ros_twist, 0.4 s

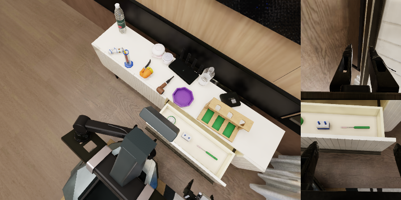R 146 -331 344, 87 2 -50, 4 -100 2, 97. L 206 -22 -2, 79 1 -62, 62 0 79, 23. Camera 120 -45 1140, 25 21 -94, 64 -77 0

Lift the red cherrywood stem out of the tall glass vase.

right_twist: {linear: {x: 0.000, y: 0.000, z: 0.000}, angular: {x: 0.00, y: 0.00, z: 0.00}}
right_gripper: {position: 0.097}
left_twist: {linear: {x: -0.003, y: -0.001, z: -0.001}, angular: {x: 0.00, y: 0.00, z: 0.00}}
left_gripper: {position: 0.024}
